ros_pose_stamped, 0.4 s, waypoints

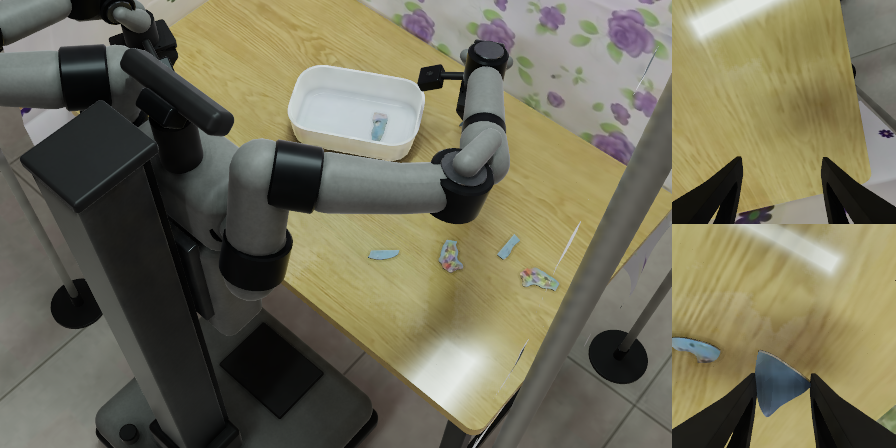R 562 -151 74, 1 1 -100, 87 49 1, 33. L 198 310 146, 0 0 -100, -94 34 0, 50. Base. Camera -359 -639 1260, 41 37 -84, 67 -74 0
right_pose: {position: {x: 0.5618, y: -0.1511, z: 0.0737}, orientation: {x: 0.506, y: 0.863, z: 0.006, w: 0.003}}
right_gripper: {position: 0.0334}
left_pose: {position: {x: 0.1984, y: 0.3097, z: 0.1458}, orientation: {x: 0.574, y: -0.819, z: 0.000, w: 0.001}}
left_gripper: {position: 0.0498}
base: {forward: 0.0000, left: 0.0000, turn_left: 0.000}

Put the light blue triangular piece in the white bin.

right_pose: {position: {x: 0.5156, y: -0.0715, z: 0.1005}, orientation: {x: 0.514, y: 0.858, z: 0.002, w: 0.001}}
right_gripper: {position: 0.0286}
left_pose: {position: {x: 0.1984, y: 0.3098, z: 0.1455}, orientation: {x: 0.574, y: -0.819, z: 0.001, w: 0.000}}
left_gripper: {position: 0.0502}
base: {forward: 0.0000, left: -0.0001, turn_left: 0.000}
